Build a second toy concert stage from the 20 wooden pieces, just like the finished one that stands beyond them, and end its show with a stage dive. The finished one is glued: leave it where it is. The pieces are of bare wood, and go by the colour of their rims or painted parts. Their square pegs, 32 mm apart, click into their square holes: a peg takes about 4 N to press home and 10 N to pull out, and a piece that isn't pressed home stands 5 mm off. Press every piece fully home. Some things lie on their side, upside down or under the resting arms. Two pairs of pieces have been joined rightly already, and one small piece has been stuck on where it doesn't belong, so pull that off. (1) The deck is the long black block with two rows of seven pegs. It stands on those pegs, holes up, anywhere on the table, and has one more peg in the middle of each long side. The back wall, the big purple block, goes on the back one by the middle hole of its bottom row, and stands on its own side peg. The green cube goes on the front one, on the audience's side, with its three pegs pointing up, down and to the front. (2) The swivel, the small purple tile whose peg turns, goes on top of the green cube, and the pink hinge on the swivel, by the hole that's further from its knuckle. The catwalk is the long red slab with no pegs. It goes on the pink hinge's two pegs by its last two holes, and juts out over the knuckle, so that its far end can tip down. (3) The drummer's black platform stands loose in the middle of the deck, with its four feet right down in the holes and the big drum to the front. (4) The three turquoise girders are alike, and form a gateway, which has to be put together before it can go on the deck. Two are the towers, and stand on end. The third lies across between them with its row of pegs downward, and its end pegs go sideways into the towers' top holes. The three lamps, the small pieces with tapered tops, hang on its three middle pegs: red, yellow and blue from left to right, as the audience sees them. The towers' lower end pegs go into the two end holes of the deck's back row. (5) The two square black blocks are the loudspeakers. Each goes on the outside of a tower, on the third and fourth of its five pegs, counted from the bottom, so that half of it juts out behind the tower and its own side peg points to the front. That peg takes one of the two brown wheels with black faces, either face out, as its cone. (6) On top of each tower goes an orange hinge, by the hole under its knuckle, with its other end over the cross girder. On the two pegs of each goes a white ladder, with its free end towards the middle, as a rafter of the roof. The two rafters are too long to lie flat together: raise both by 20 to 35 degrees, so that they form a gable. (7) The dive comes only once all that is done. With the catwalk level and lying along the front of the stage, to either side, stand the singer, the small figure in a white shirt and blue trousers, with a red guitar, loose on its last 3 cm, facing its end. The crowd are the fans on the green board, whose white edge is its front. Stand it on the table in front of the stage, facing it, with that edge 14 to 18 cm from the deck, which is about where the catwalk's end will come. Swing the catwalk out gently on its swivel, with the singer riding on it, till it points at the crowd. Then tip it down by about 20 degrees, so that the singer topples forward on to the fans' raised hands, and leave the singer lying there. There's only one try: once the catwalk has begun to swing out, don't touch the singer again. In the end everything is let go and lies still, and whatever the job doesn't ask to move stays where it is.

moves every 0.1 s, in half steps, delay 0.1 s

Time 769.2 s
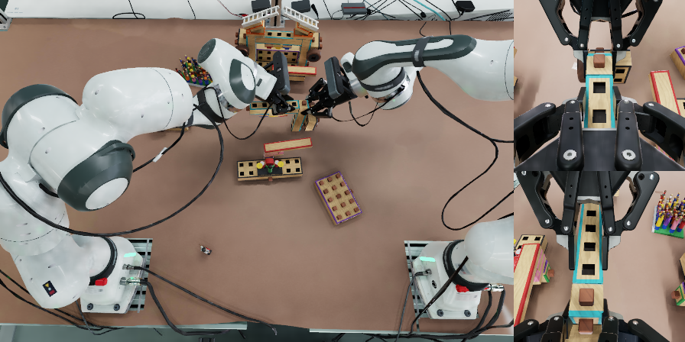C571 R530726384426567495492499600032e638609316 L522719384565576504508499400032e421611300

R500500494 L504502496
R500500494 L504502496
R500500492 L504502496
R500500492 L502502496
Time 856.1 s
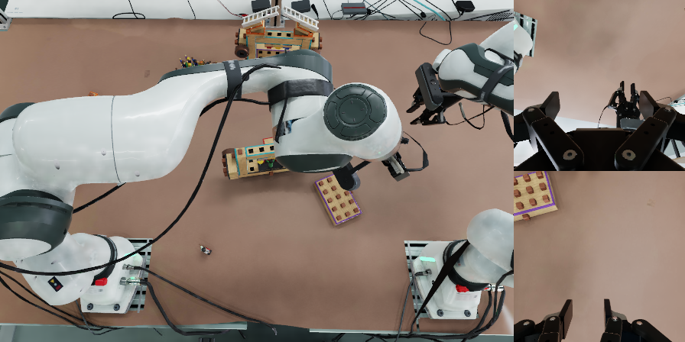C571 R612712368476597498487499599038e621592262 L566657319547585523459499591088e416602285

L510496498
L502496496
L498498496
L496498496
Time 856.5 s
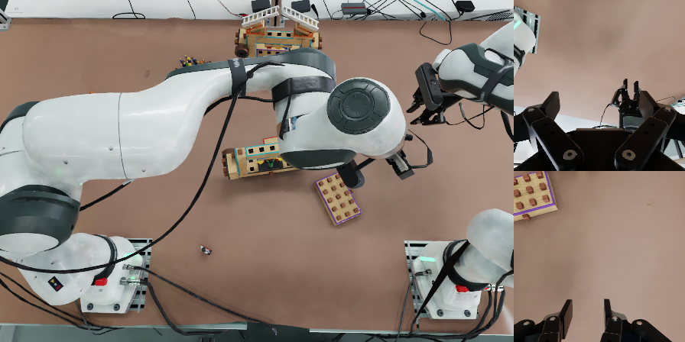C571 R612712368476597498487499599038e621592262 L568657320549585521459501591088e417603286

L494500498
L494500498
L494500500
L494500500
L494500500
L494500500
L494500500
L486502514500496502500e494496498
L464506554498482504500e486492500
L425512615492460508500e474488506
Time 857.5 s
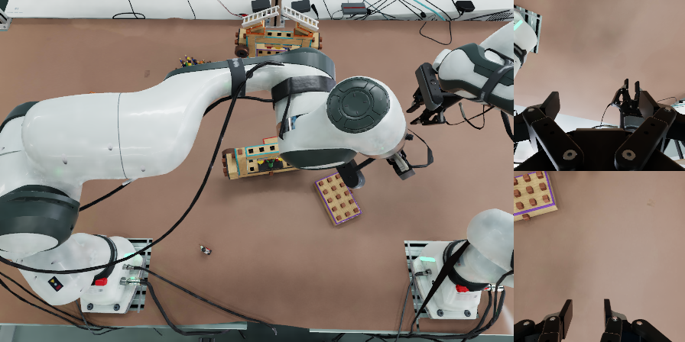C571 R612712368476597498487499599038e621592262 L568657320549585520459502591088e417603286

L373520681486434510500e460482508
L316524733480410512500e446476508
L351518671484428508500e454480502
L311516680482414508500e446476498
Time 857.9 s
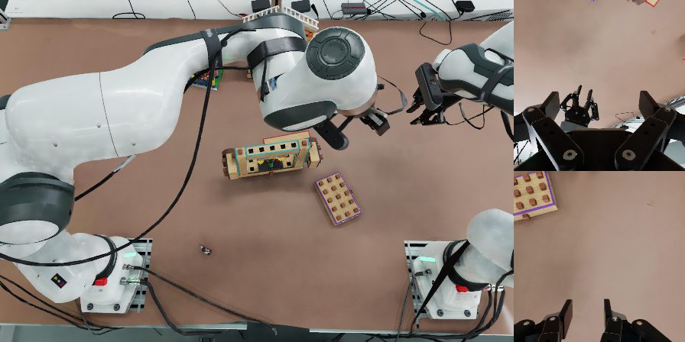C571 R612712368476597498487499599038e621592262 L551659347538588527434505575088e413601289

L258518690476392506500e438474492
L303514640480414506500e450478490
L251510658478398504500e440476486
L197510656474376500500e432474479
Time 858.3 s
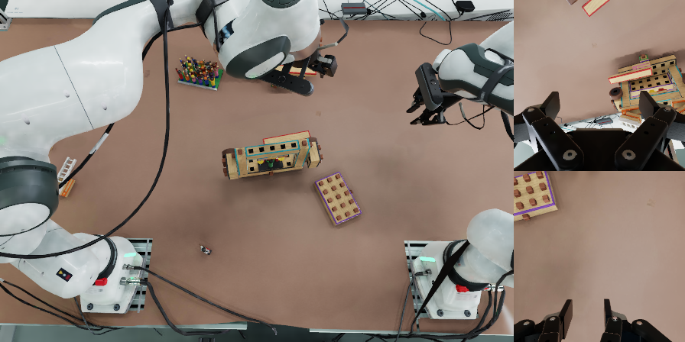C571 R612712368476597498487499599038e621592262 L516661380520593531406510533088e403598290

L261510608480400500500e448478480
L215504602480388498500e440478474
L179504575476372494500e436476463
L254504544482398496500e452482468
